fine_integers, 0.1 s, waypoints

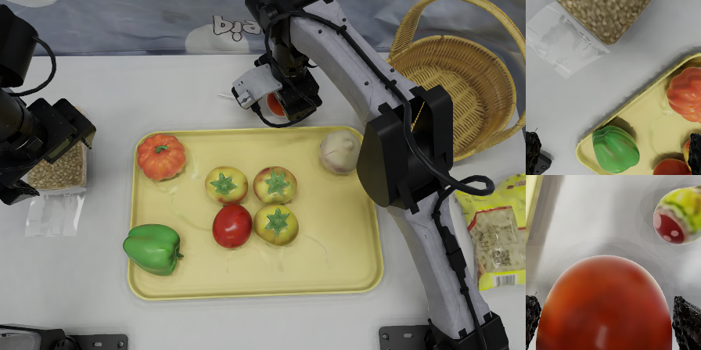R 439 -68 29, -2 -1 -100, 90 44 -2, 84. L 263 268 172, 0 -1 -100, 72 -69 0, 94. Camera 55 -7 721, 32 -2 -95, -3 -100 1
43883,-6815,2901,-16531,-26576,275,8417,26252,26758,17156,28846,12309,-73,9354

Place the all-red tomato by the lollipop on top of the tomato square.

44064,-7082,3085,-16742,-26596,129,8355,26268,26733,17188,28929,12294,9,9354
